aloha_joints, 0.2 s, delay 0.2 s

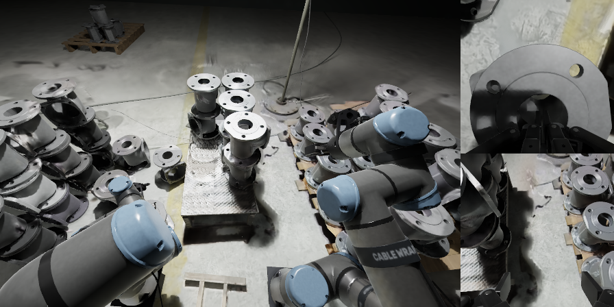R joints -71 -52 -111 -78 82 16, 369 -356 626, 48 2 -88, 2 -100 -2, 87. L joints -48 -75 -156 -39 90 19, 264 364 202, 0 0 -100, 38 -93 0, 6. Camera -52 -43 1112, 64 1 -77, 5 -100 3
[-0.841, -1.306, -2.724, -0.683, 1.573, 0.339, 0.07, -1.237, -0.916, -1.937, -1.370, 1.438, 0.279, 1.00]

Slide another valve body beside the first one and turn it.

[-0.844, -1.349, -2.733, -0.635, 1.576, 0.473, 0.08, -1.237, -0.916, -1.937, -1.370, 1.438, 0.279, 1.00]
